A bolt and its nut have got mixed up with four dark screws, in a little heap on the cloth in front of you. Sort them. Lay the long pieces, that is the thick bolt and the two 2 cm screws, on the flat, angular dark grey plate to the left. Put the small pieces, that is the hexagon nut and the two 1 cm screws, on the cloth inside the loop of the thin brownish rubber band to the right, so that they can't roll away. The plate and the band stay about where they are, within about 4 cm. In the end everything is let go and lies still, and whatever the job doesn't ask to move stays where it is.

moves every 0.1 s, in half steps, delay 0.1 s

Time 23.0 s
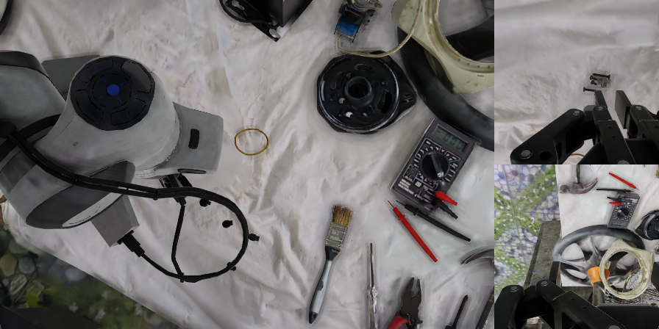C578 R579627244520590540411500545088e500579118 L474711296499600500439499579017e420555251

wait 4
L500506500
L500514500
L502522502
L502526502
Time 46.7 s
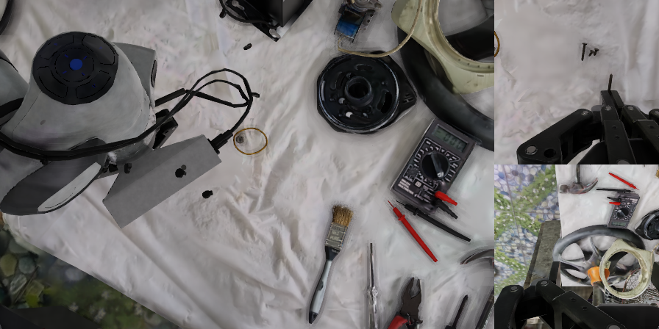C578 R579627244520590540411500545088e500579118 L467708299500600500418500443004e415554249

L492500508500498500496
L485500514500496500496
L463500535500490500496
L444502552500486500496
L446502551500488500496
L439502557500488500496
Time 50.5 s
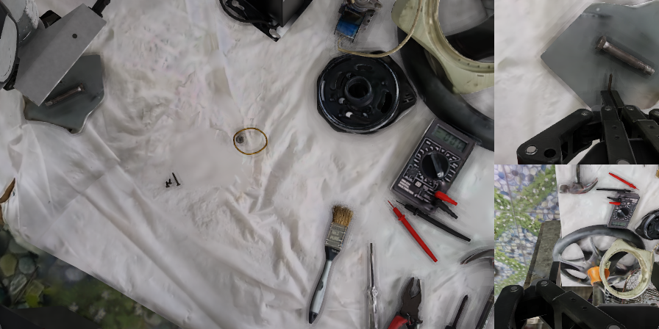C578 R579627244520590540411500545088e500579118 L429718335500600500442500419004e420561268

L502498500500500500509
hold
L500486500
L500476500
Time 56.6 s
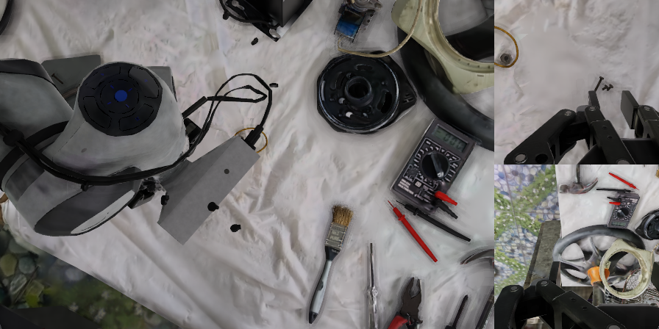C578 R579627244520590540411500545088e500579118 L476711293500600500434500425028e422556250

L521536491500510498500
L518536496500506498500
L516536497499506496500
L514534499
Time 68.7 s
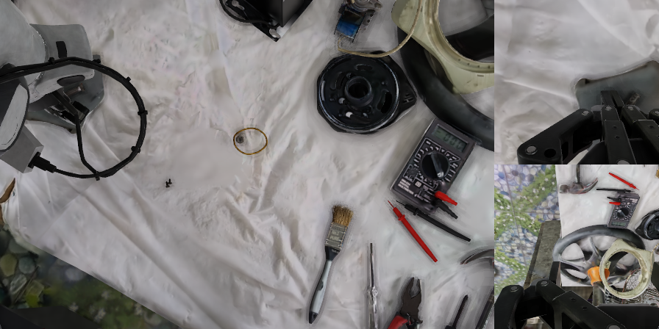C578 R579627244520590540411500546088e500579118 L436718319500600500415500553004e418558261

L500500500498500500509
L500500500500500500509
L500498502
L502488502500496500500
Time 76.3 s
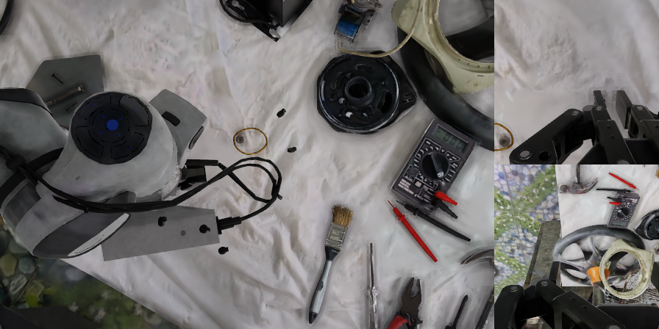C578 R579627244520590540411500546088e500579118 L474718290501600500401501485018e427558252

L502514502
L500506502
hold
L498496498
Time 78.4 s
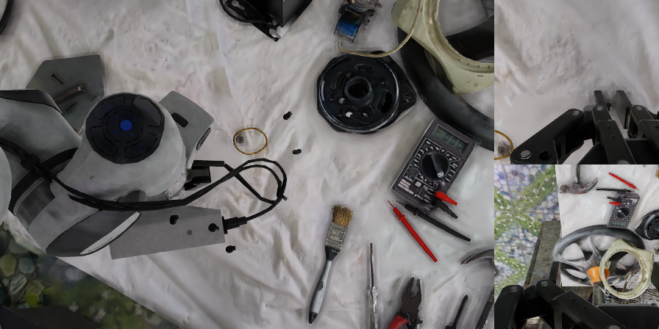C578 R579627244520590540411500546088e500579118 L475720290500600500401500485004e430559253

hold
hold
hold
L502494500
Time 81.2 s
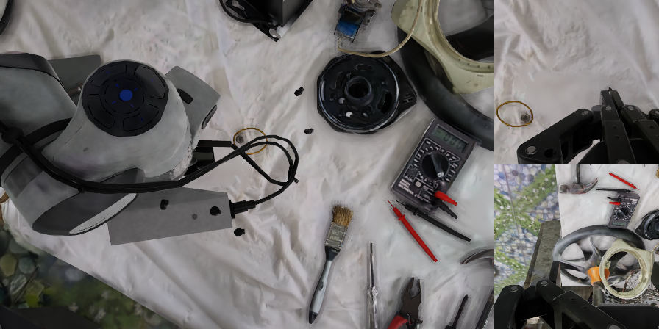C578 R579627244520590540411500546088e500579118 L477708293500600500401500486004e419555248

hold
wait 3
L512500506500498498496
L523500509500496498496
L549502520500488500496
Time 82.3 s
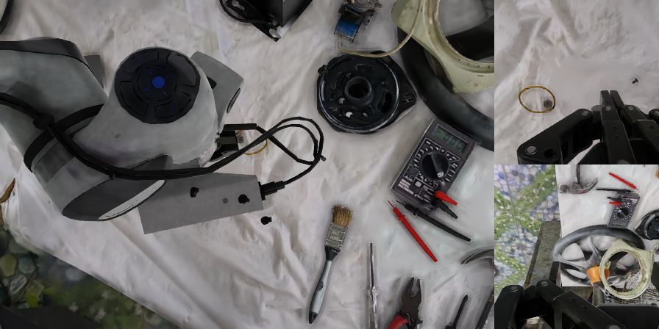C578 R579627244520590540411500546088e500579118 L487708299501600502403501478004e426557251

L585512524494476501496
L585516522494476501496
L580518517494476501496
L569520513494478501496
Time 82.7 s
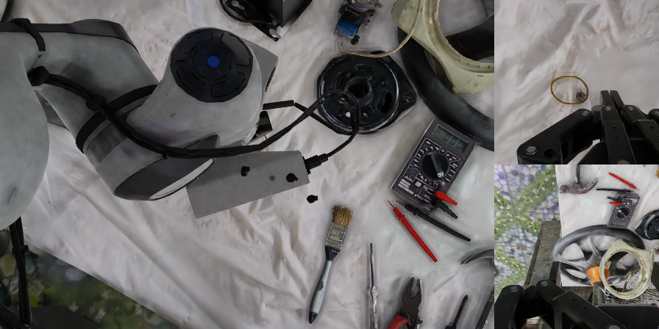C578 R579627244520590540411500546088e500579118 L498709304500600503406501467004e434561254

L548528506492486500496
L530530497492490500496
L517532492492494500496
L510526492494496499496
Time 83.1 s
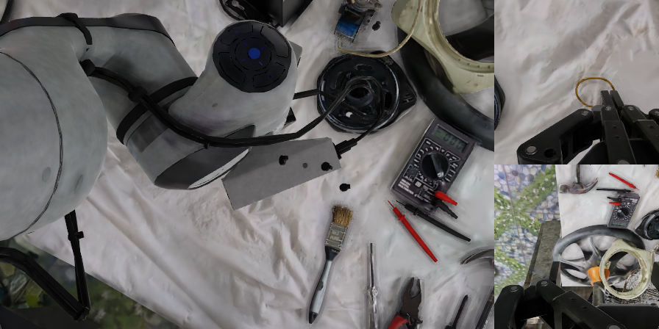C578 R579627244520590540411500546088e500579118 L504713306499600502407500463004e440564256

L510522492495496497496
L510518492495496495496
L512516491495496495496
L510516492495498495496
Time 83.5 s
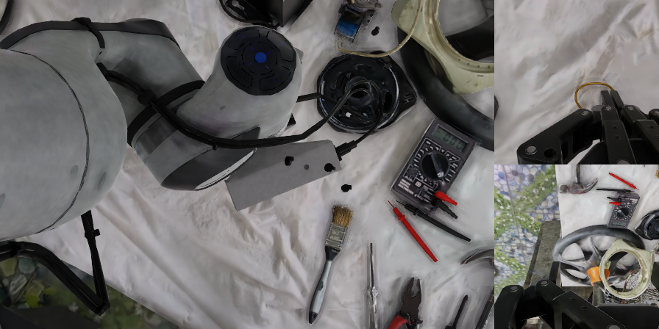C578 R579627244520590540411500546088e500579118 L503716305498600502407498462004e443566257

L511516493497498495496
L511512495497498495496
L511506495497498495496
L511502495495498495496
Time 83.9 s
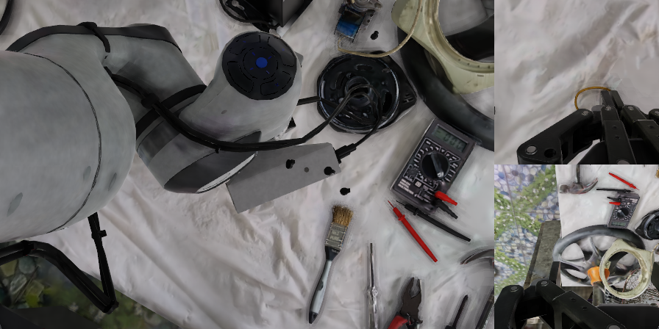C578 R579627244520590540411500546088e500579118 L504718305497600502407498462004e444567257

L511500493495498495496
L509500494495498495496
L508500492495498495496
L505500495
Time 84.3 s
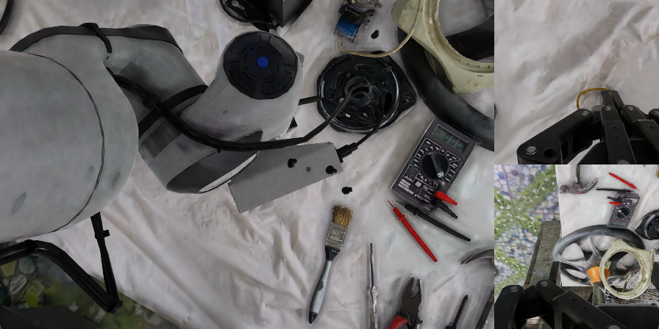C578 R579627244520590540411500546088e500579118 L504718305498600501408499461004e444567258

hold
hold
hold
hold
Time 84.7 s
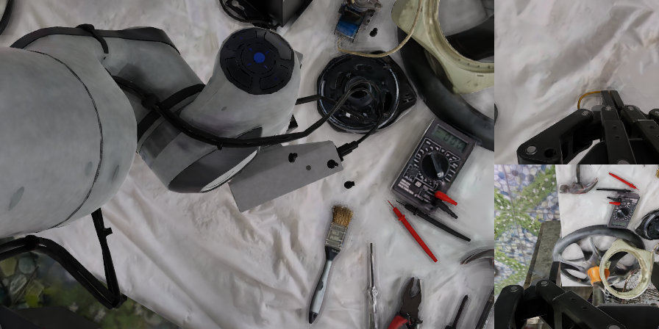C578 R579627244520590540411500546088e500579118 L505718305500600499408499461004e444567258

hold
hold
hold
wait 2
L500500500500500500514
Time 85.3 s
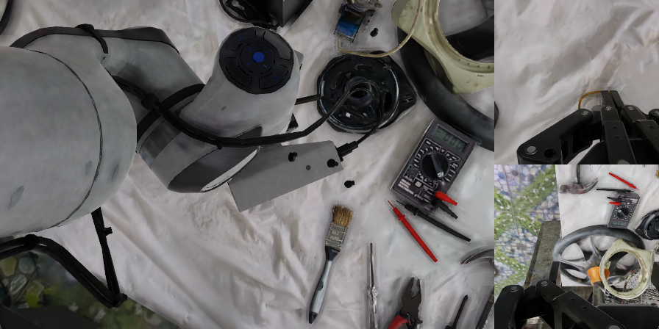C578 R579627244520590540411500546088e500579118 L505718305500600499408500462004e444567258

L500500500500500500509
L500498500500500500509
hold
L500486500500508500500
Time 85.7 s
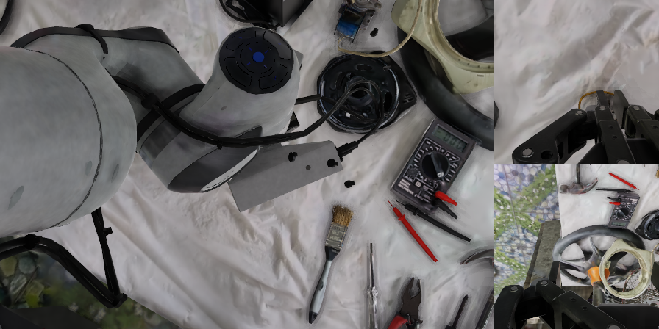C578 R579627244520590540411500546088e500579118 L505718305500600499408500462013e444567258

L500474500500518500500
L496458499500530500500
L489442496500540500500
L471440490500548502513
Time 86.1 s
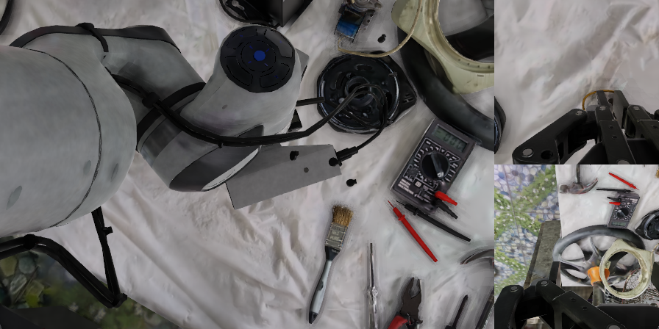C578 R579627244520590540411500546088e500579118 L506717305501600500404501471013e443567258

L451442484500552502513
L429454475501554504511
L411466471501554504500
L404474466501554504500
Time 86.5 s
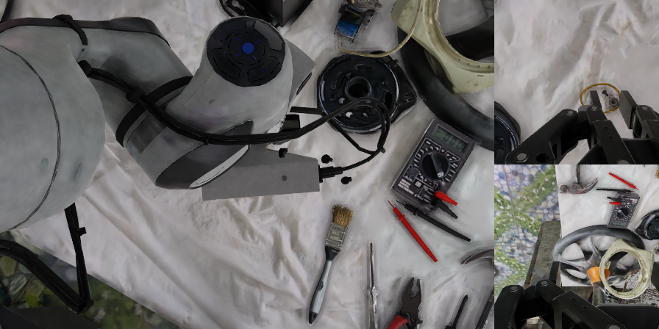C578 R579627244520590540411500546088e500579118 L502712304501600499400501499025e437563257

L407478468501554504500
L409480469502554502500
L411482471504554501500
L413482470504554499500
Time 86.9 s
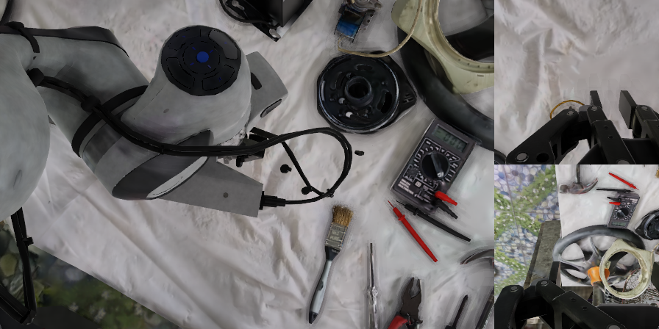C578 R579627244520590540411500546088e500579118 L490712301500600498403500526025e431560255

L413482468504554499500
L417486469504554499500
L424490472504552499500
L444490478504536499500
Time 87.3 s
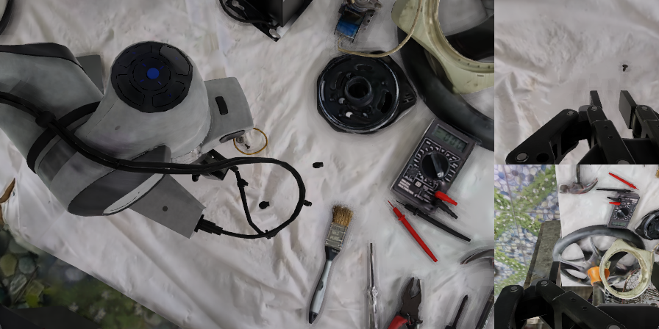C578 R579627244520590540411500546088e500579118 L480712297500600498414501551025e426558253

L462500484504522499500
L473508488504512499500
L481508490502508502500
L484514493
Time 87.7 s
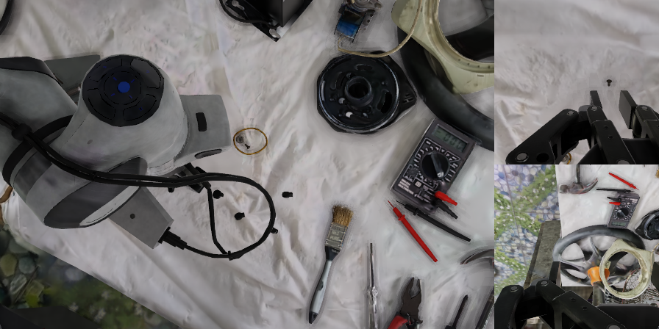C578 R579627244520590540411500546088e500579118 L476714296500600499418501557025e425557253

L487516497
L489522498
L489524498
L489524498
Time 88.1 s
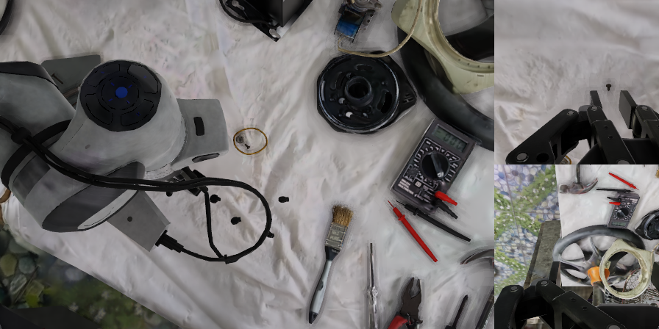C578 R579627244520590540411500545088e500579118 L476715295500600499418501558025e426558253

L491524498
L492520500
L494518499
L494514499
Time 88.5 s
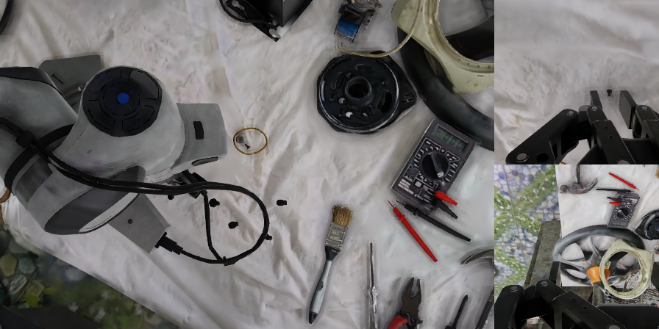C578 R579627244520590540411500545088e500579118 L475718295500600499419500558025e428558255

L496510501
L496506501
L496506501
L496504501
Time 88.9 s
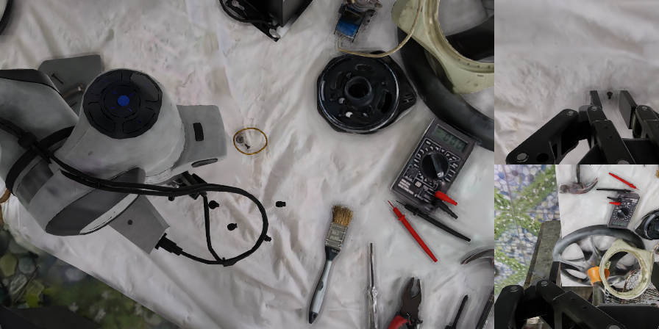C578 R579627244520590540411500545088e500579118 L475719295500600499419500558025e428559255

L496504501
L496504501
L496504501
hold
hold
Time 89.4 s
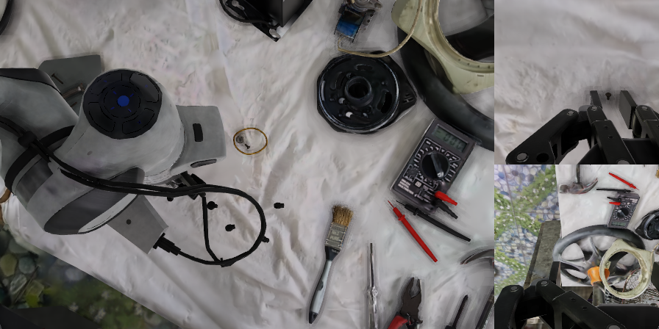C578 R579627244520590540411500545088e500579118 L475719295499600499420500559025e429559256

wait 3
L502502500
L502506500
L500508500
L500510500
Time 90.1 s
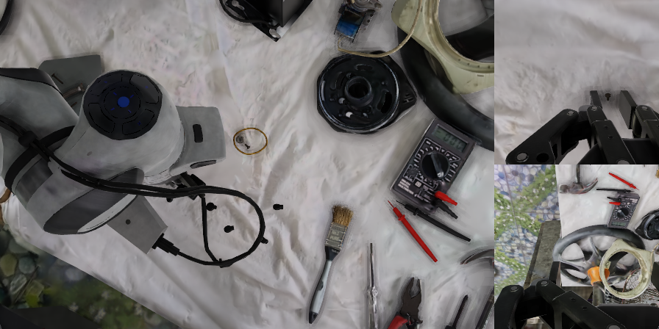C578 R579627244520590540411500545088e500579118 L475720295500600500420500560025e429559256

L500512500
L502512500
L500500500500500500500
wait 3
L500504500500500500475
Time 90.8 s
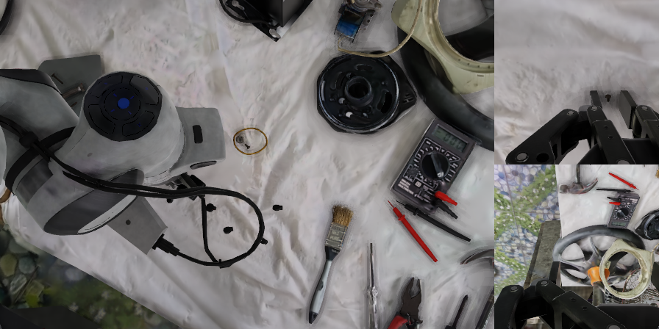C578 R579627244520590540411500545088e500579118 L475720295500600500420500560025e429560257

L500506500500500500475
L500508500500500500477
L500508498500500500493
L499508496
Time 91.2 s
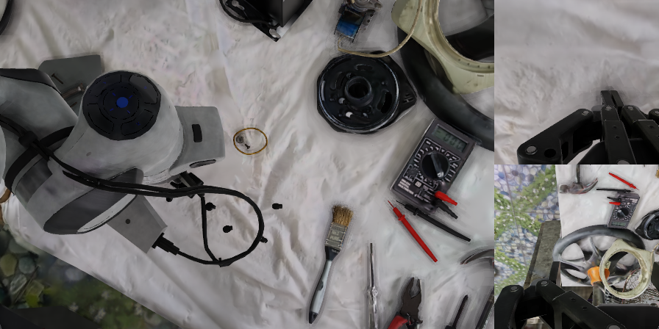C578 R579627244520590540411500545088e500579118 L475720296500600500420500560004e429560257

L499508496
L499498496
L499490496
L499476496
L500464498
L508446500
L515428503
L517424504
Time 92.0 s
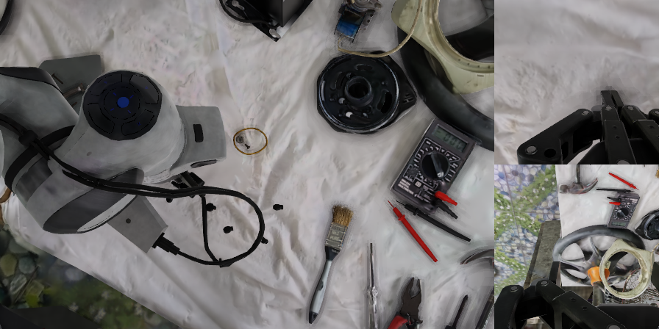C578 R579627244520590540411500545088e500579118 L476718296500600500420500560004e428559256

L517428504
L510444500
L503460495
L498472492
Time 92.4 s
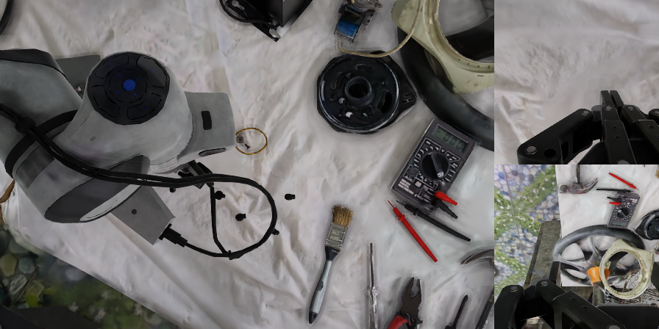C578 R579627244520590540411500545088e500579118 L478712298501600501420500560004e424557253

L498476490
L498476490
L498476492
L501480494
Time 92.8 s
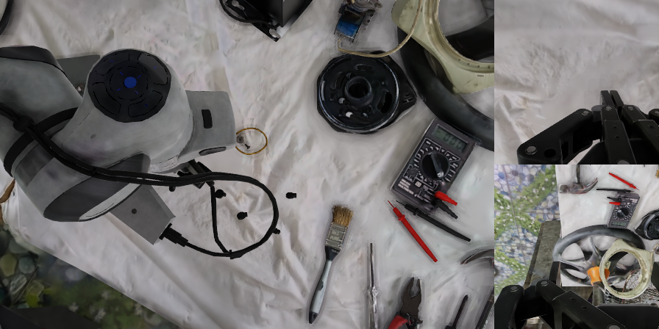C578 R579627244520590540411500545088e500579118 L478711298500600500420500560004e423556252

L499488496
L497496497
L495504497
L493508497
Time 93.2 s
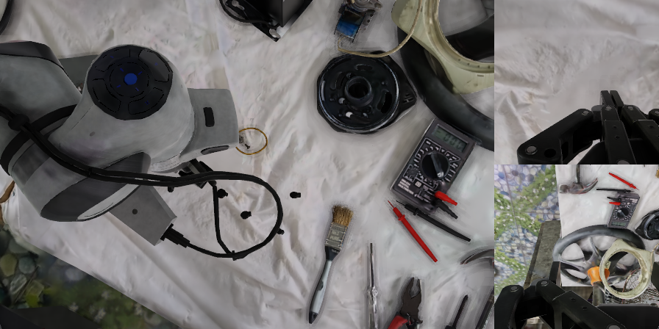C578 R579627244520590540411500545088e500579118 L479708297500600500420500560004e421555250

L494508499
L496506501
L500504502
L503502503
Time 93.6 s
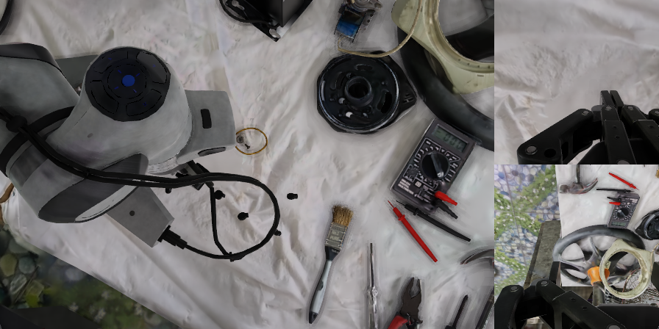C578 R579627244520590540411500545088e500579118 L478709296499600499420500559004e421555250

L505502503
L505502503
L503502503
L503502503
L503502503
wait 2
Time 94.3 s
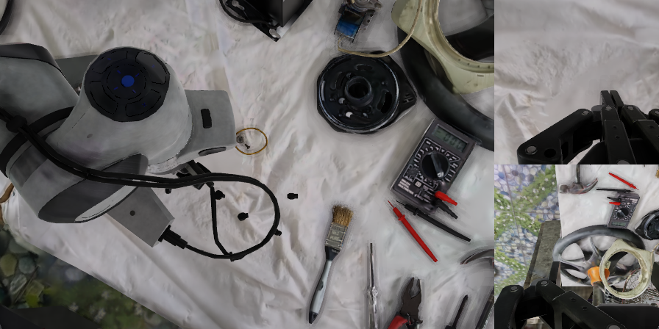C578 R579627244520590540411500545088e500579118 L478708297500600500420500559004e421555250

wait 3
L512504506
L523504509
L549506520
L576508530
L578510530
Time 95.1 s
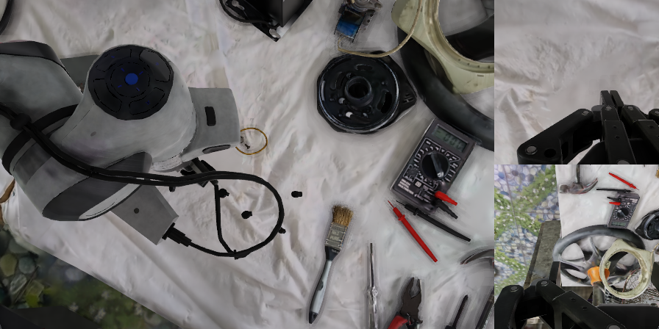C578 R579627244520590540411500545088e500579118 L482708299501600501420500560004e423556251

L589514529
L592516527495498505496
L598514527495498505496
L598516527495498505496
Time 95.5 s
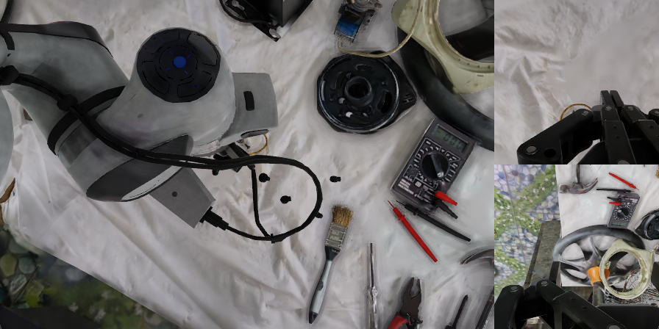C578 R579627244520590540411500545088e500579118 L492708303502600502421500561004e429559254

L592518525495498505496
L579520521495496505496
L556518512495496505496
L538524506495496503496
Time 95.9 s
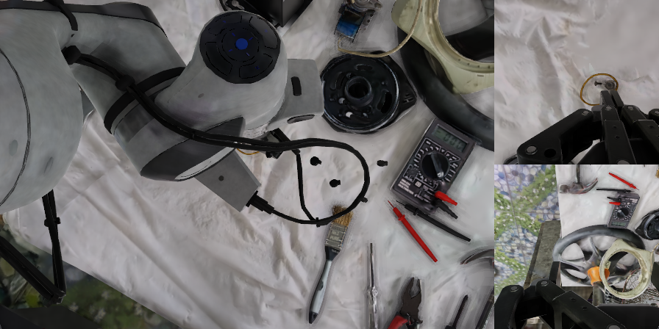C578 R579627244520590540411500545088e500579118 L504710308501600502421500561004e436563258

L526528498495498503496
L520530496495498503496
L518526496495498503496
L518524496
